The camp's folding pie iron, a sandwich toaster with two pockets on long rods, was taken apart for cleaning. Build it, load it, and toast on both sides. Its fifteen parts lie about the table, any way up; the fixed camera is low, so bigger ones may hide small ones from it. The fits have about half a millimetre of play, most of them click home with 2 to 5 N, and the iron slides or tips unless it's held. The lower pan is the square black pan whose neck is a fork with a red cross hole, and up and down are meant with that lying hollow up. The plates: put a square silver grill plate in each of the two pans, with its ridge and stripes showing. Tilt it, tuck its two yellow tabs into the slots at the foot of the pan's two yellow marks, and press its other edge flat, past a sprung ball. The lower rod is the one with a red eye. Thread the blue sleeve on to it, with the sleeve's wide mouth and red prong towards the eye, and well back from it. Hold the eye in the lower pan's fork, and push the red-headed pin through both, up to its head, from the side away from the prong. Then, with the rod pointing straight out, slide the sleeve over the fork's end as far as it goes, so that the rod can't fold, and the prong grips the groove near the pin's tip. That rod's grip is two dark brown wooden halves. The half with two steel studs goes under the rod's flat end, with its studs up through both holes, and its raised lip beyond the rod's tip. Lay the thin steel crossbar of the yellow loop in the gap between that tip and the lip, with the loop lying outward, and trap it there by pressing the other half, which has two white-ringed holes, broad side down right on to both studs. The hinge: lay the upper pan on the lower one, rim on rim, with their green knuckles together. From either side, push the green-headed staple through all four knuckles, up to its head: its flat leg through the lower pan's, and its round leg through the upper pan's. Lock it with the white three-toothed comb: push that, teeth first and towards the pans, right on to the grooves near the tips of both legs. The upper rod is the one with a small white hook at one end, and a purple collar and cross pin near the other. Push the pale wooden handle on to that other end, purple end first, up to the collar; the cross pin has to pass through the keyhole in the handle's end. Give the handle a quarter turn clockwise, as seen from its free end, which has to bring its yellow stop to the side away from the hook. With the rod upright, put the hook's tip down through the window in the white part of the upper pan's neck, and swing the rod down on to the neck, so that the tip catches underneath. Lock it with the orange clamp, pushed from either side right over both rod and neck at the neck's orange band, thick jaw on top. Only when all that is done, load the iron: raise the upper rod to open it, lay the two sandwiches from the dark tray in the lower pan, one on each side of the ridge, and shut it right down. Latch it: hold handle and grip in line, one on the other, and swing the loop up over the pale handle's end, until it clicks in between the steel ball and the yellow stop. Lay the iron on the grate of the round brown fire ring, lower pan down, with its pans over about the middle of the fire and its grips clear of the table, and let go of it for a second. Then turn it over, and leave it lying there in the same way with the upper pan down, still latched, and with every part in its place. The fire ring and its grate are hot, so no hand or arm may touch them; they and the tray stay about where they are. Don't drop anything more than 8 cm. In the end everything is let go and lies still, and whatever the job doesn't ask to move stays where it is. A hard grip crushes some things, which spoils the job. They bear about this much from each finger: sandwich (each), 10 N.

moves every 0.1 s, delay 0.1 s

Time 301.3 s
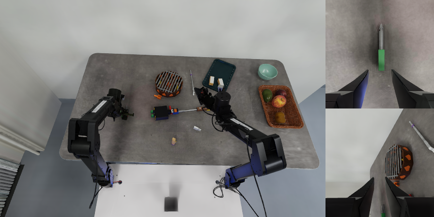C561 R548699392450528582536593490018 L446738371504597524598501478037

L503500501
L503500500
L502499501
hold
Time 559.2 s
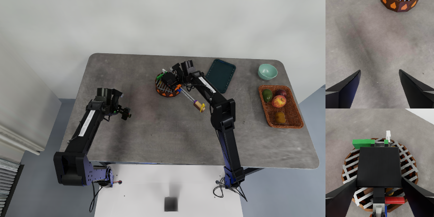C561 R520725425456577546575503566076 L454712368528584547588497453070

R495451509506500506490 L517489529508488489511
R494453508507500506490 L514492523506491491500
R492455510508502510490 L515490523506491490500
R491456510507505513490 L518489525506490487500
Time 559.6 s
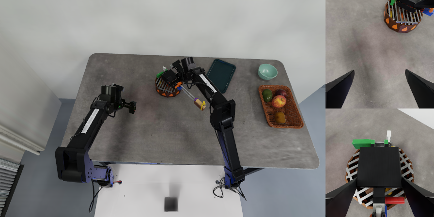C561 R520720426456577546576504565076 L459708377531576557592490463086

R488455513507507519490 L524485529508489484500
R485453516508509523490 L524482530508488482500
R484452516508509526490 L525482527507489481500
R485452515508509526490 L525482525507490481500
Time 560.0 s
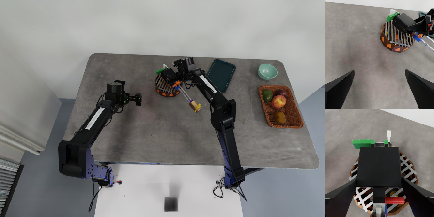C561 R518719428452572550582517555076 L468704386537565567593475473086

R486451512508508527490 L526481523507491480500
R487450511508508528490 L526482521506492480500
R488447508508507529490 L525487518505493479500
R489445507508506529490 L525490516505494479500
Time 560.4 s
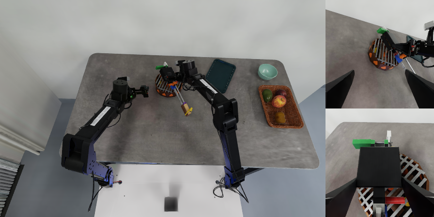C561 R516718429444561556583538542076 L478698393544549575587454479086

R490444503508505529490 L525492514504495479500
R491442501509504529490 L525493512504495478500
R492442497508502529490 L524495508504496478500
R494441495508501529490 L524496506503497478500
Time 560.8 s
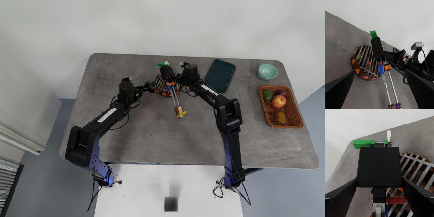C561 R514716427436547561574560531076 L487696397551534579573434481086

R496440491508501529490 L523494503503498478500
R497440488508500529490 L522494501503499478500
R498439483508499529490 L520494498502500478500
R500439480507498528490 L519494496501501478500
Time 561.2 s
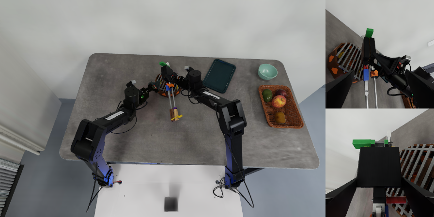C561 R514713422429532563556580523076 L496695398557518581553418481086

R502439476507497528490 L518494493501502478500
R503439473507496528490 L517494491501502478500
R504440471507495527490 L516493490501503479500
R505442472508494524490 L513493491500503481500
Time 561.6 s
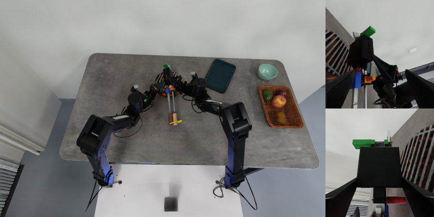C561 R516707411422514562528595515076 L503694394562499579526406479086

R505445477509495520490 L510494493500502485500
R505449481510496516490 L509496497500501490500
R505452484510497513490 L508497499500501493500
R504455486510497512490 L507499501500501494500
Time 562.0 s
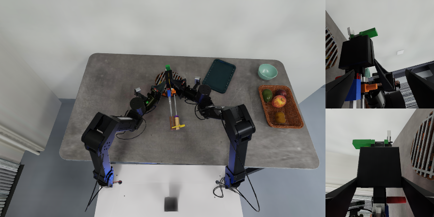C561 R517703404419504559514598512076 L507692392563491577512403478086

R504456488510498510490 L506499502500501495500
R504457490511498509490 L505500501500500497500
R504458491511499509490 L505499501500500497500
R504459492511499509490 L505500501
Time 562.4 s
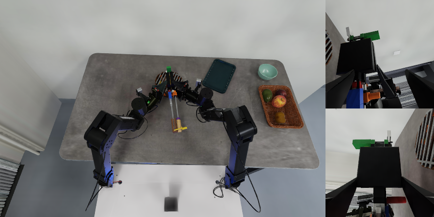C561 R518702400418499557506599510076 L509691392564487576506403478086

R504460491511499508490 L505500501500501497500
R504460492511499508490 L504501501
R503461494512499507490 L503501501
R503462497512500506490 L502502500
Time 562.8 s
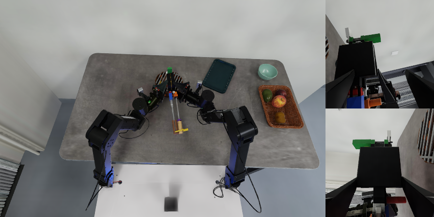C561 R518701397417496556502600509076 L510690393564485576503402478086

R503463499512500505490 L502502500
R502464499511500504490 L502503500
R502464499511500504490 L502503500
R502465499511500504490
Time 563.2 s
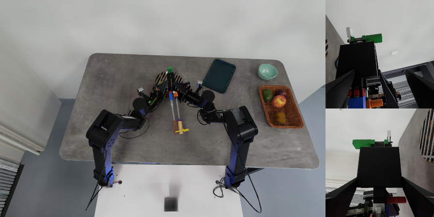C561 R518699397417495556501599510076 L510690393564485576503402478086

R502470500510500504490
R502480500507501502490
R501491500
hold
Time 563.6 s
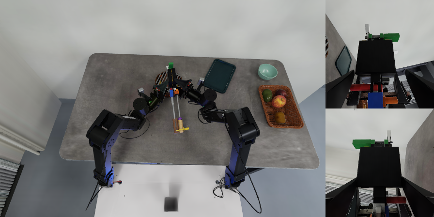C561 R519691396417487555497598519076 L511691393564485575503402478086

hold
hold
L500502502499501498500
L500505503499503497500
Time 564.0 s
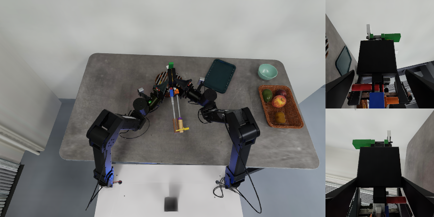C561 R519691397417487555498598520076 L511691393564485576503402478086

L499504503499503497500
hold
hold
hold
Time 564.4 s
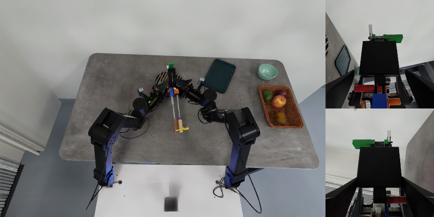C561 R519691397418487555498598520076 L510692394565484574500402479086

hold
hold
hold
hold
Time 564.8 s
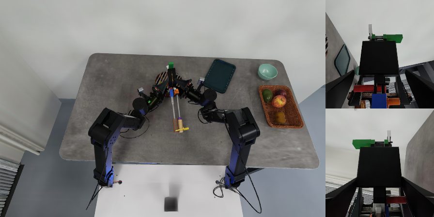C561 R519691397418487555498598520076 L510692394565484574499402479086

L504500504
L507499507
L508500508
L507501506
L506502506
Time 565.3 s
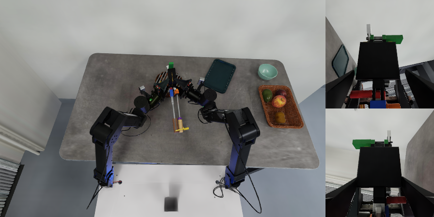C561 R519691397418487555498598520076 L512691396565483574499402478086

L505502505
L505502505
L506501505
L505502504
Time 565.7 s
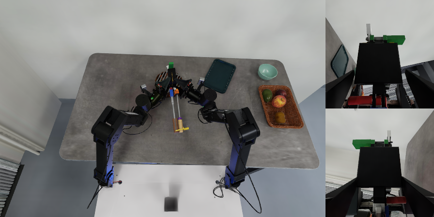C561 R519691397418487555498598520076 L514691398566483574499402479086

L503503502499500501460
L501503501499500501460
L501501500500500500460
L500500500500500500460
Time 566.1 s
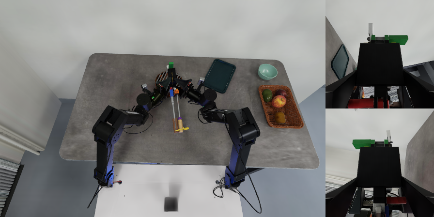C561 R519691397418487555498598520076 L515691399566484574499402479076

L500500500500500500460
hold
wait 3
R500501500500500500514
R500501500500500500513
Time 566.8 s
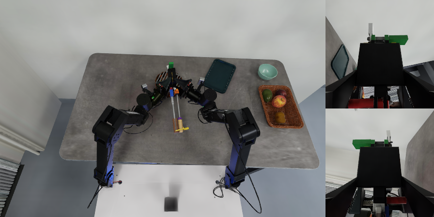C561 R519691397418487555498598520077 L515691399566484574499402479076

R500500500500500500511
hold
L500497500
L500498500
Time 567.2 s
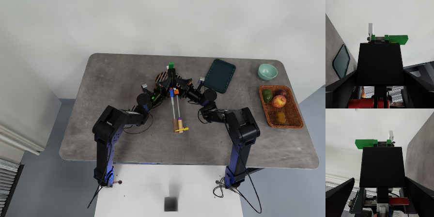C561 R519691397418487555498598520088 L515692399566485574500402480076

L500498500
L500498500
L500498500
R506503496 L500498500
R512504492 L500498500
R516505488 L504497512501498508490
R516505487 L505496527502494515490
R518507490499500497500 L502500538503490520490
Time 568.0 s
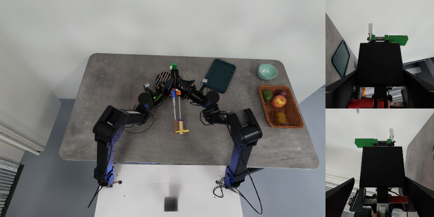C561 R524690395420486558498598521088 L520691399571488570503402479076

R518509492499500494500 L493505544503486522490
R520511497499503489500 L488511545503485523490
R524514504499507486500 L488514542503487523490
R527519506497508483500 L488505539507489523490
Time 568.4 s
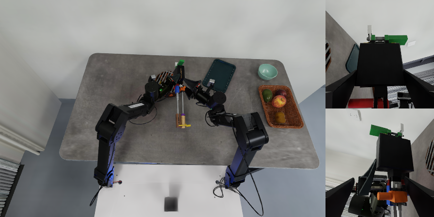C561 R533689395423490564508597525088 L525695410570506571531408477076

R530519509497510481500 L486504538506489523490
R532534510491511478500 L497490527507497520490
R533536507490511478500 L510478518510504517490
R534535502490510477500 L510477516510505517490
